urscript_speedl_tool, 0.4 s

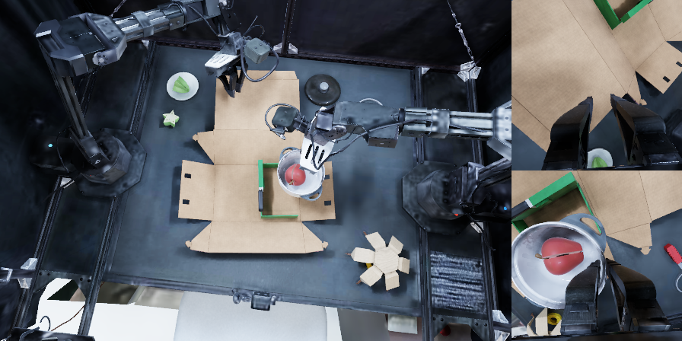R 138 755 272, -12 99 6, 39 0 92, 5. L -47 763 453, 15 84 -52, -54 -37 -75, 23. Camera 897, 1 96 29, 100 -1 0

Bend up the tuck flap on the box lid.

speedl(in_tool([0.101, -0.052, 0.014, 0.02, 0.00, -0.08]), a=5) # right
rq_move(255) # right
speedl(in_tool([-0.043, -0.039, -0.041, 0.00, 0.11, -0.31]), a=5) # left
rq_move(161) # left
